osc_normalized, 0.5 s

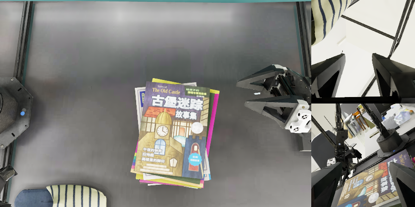R -10 -166 293, 5 99 14, 81 4 -58, 56. L -295 257 113, -24 -83 -51, 8 -54 84, 31. Camera -169 0 809, 25 2 -97, 2 -100 -2

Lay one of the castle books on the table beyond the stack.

[-0.051, 0.001, -0.153, -0.009, 0.365, 0.000, -0.84, -0.097, -0.247, 0.016, 0.255, 0.224, -0.275, -0.04]
